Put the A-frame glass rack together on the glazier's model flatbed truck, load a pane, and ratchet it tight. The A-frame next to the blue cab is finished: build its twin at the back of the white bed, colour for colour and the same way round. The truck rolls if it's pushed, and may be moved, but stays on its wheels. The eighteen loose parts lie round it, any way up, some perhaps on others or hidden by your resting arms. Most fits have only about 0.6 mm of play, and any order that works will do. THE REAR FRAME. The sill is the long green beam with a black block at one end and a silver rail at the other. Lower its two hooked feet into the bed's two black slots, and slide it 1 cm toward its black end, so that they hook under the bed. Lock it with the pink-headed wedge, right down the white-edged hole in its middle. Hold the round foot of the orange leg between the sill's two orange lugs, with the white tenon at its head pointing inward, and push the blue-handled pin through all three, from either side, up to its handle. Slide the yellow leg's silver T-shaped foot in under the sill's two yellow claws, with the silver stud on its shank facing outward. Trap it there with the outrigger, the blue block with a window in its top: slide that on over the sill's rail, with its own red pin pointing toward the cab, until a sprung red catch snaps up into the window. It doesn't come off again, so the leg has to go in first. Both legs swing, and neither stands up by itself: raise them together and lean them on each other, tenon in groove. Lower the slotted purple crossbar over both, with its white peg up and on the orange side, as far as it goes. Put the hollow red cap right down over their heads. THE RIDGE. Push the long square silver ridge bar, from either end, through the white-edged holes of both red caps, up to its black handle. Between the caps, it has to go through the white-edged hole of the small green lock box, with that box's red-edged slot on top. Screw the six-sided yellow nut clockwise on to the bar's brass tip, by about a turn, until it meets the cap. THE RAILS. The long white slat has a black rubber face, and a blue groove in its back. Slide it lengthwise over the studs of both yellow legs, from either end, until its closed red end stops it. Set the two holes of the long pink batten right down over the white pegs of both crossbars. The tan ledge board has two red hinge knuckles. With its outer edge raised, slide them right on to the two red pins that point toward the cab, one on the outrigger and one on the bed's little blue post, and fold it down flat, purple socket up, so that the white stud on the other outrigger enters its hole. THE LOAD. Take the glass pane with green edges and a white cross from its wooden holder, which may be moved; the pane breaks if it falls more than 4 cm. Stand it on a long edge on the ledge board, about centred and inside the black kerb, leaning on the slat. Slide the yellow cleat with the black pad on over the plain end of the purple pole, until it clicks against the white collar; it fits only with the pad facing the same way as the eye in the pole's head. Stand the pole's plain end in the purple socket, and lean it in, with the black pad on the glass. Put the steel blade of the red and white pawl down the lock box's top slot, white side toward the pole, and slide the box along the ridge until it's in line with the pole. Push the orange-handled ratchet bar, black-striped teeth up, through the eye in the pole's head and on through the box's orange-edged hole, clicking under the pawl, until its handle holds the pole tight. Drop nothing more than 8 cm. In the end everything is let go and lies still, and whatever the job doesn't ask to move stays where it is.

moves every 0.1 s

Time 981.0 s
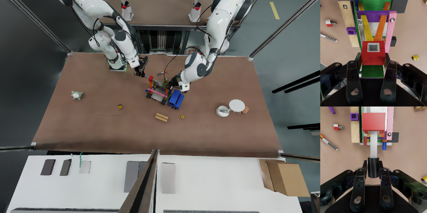C572 R460698388521598494457504410024e365595471 L515695361455587522456500410041e606601444

R510502492497500502490 L499500497
R509502492497500502490 L500500497
R509502492497500502490 L499500497
R509502492497500502490 L499500497
R509502492497500502490 L499500497
R509503492 L499500497
R508502493 L499500497
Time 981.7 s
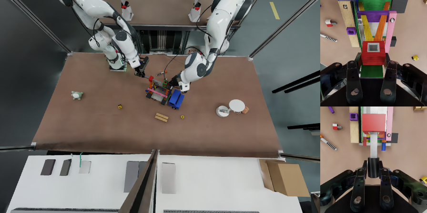C572 R460698387520598494458503409024e365595470 L515695361455587522456501410041e606601443

R500500500500500500490 L499500497
R500500500 L499500497
L499500497
L499500497
R498501501 L499500497498499500517
R496501502499501500490 L499500497498499500517
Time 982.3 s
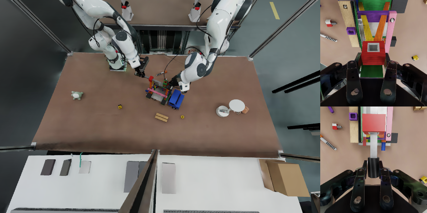C572 R460698387520598493459502409024e365595470 L515695361455587522456500410043e606601444

R493502503 L499500497498499500517
R491502505499502501490 L500500498499499500513
R491502505
R491502505 L501501503
R491502505 L496502505
R491502505 L491503508
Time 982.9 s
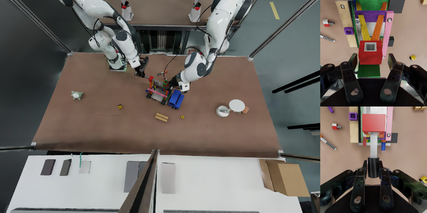C572 R460698387520598493459502409024e365595470 L514695360455587521457499410058e606601444

R491502504 L492503507
R491502504 L490504506
R491502503 L490504505
R493502502 L490505505
R495501501 L492505504
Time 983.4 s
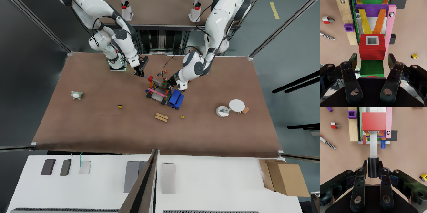C572 R459698388519598492457501410024e364595471 L511695362455587521457499410058e605601444

R497501500 L492506503
R498501499 L491506503
R499501498 L489506504
R500501498 L489506504
R500501498 L490505503
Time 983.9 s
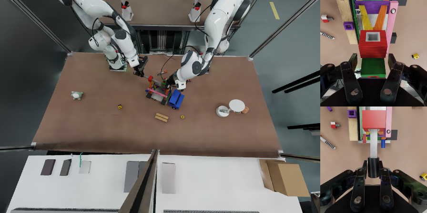C572 R458698388519598492456501410024e363595472 L509695364455587521457499410058e604601444

L493504501
L495504500
L496503499
L496503499
L496503499
L497502499
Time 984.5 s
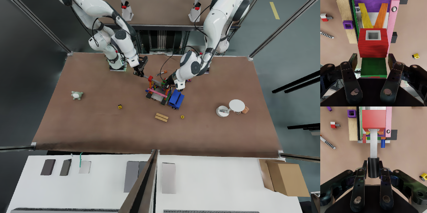C572 R458698388519598492457501410024e363595472 L507696365455587521457500410058e604601444

L498501499
L500499498
L500499498
hold
hold
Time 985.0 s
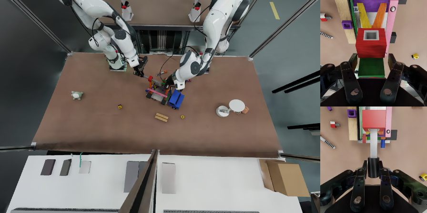C572 R458698388519598492457501410024e363595472 L507696364455587521457499410058e603602444

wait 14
L501499501
L502499502
L502499502500501500460
L502499502500500500460
L502499502500500500460
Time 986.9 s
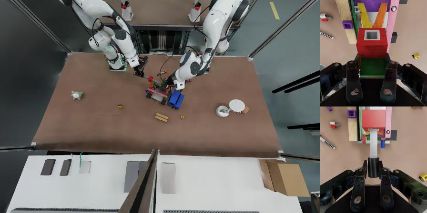C572 R458698388519598492457501410024e364595472 L507697365455587521457500410041e603602444

L502499501500500500460
L502499501500500500460
L502499501500500500460
L502499501500500500460
L502499501
L502499501
L502499501
L502499501
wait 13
R500500501504500498490 L500500502
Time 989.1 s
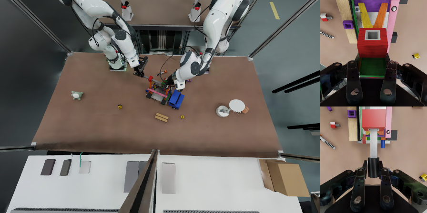C572 R458698388519598492457501410024e364595471 L507696365455587521457500410041e603602444

R500499501509500496490 L499500502
R500499500508500496490 L498500502
R500499500506500498490 L497501501
R501499500498501501490 L496501501
R501499501493501504490 L495501502
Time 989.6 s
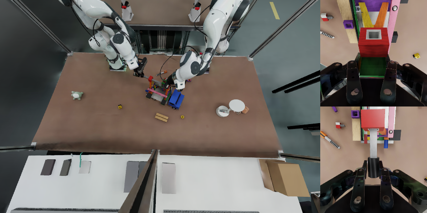C572 R458698388522598499458508410024e365595470 L507696365455587522456500410041e603601444

R501499500488501506490 L494501502
R501499500484501507490 L493501503
R501499500487502505490 L492501503
R499500501490502502490 L491501503
R499499501497501498490 L490502504
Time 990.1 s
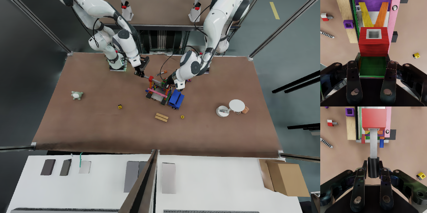C572 R459698388515598490458498409024e365595471 L507696365455587521456500410040e604601444

R499499501502501495490 L489502504
R499499501507501493490 L488502505
R499499500510501492490 L488503505
R500498499508501494490 L488503505
R502498499504501496490 L488503504
